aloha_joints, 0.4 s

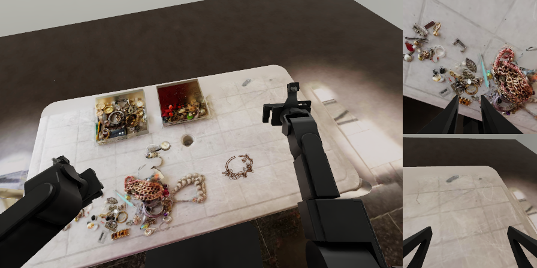R joints -6 8 0 -86 0 0 33, 616 -271 150, 86 -9 -50, -2 -99 15, 99. L joints -8 -44 -29 119 48 79 -71, 322 321 117, 3 2 -100, 63 -77 1, 28. Torso joints 20. Base. Camera 217 27 650, 50 -2 -87, -2 -100 1
[-0.144, -0.760, -0.502, 2.079, 0.839, 1.373, -1.247, 0.28, -0.113, 0.139, -0.007, -1.508, 0.009, 0.001, 0.582, 0.99, 0.020, 0.000, 0.000, 0.000]

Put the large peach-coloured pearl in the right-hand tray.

[-0.331, -0.767, -0.327, 2.132, 0.896, 1.367, -1.214, 0.29, -0.113, 0.139, -0.007, -1.508, 0.009, 0.001, 0.582, 0.99, 0.020, 0.000, 0.000, 0.000]
